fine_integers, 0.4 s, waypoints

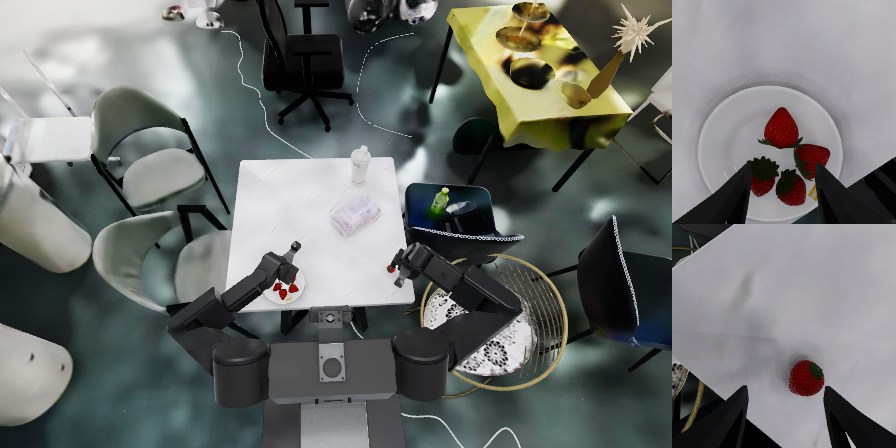R 397 -261 56, 9 26 -96, 52 81 26, 52. L 389 144 88, 21 -15 -97, -59 -81 0, 43. Camera -149 2 1307, 52 -3 -85, -4 -100 1
39726,-26135,5610,8554,29793,4255,5225,38911,14417,8757,28891,-9414,3867,4282

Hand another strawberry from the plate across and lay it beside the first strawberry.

39895,-26220,6273,8507,29654,4352,5420,38959,14462,8808,28843,-9426,3941,4436
